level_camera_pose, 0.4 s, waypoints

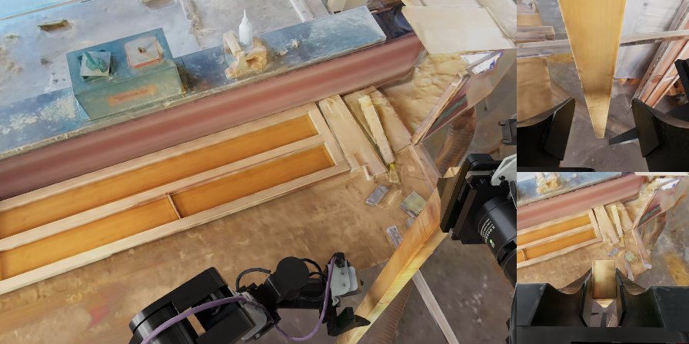R 234 448 220, -3 40 92, 100 2 3, 25. L 192 836 151, 98 17 0, 3 -15 -99, 75. Camera 882, -1 88 47, 100 1 0
R559612305497540592600502503025 L548709288598517500503485401075

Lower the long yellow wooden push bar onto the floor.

R559619305484535592599502516000 L528701285598519497501484401075
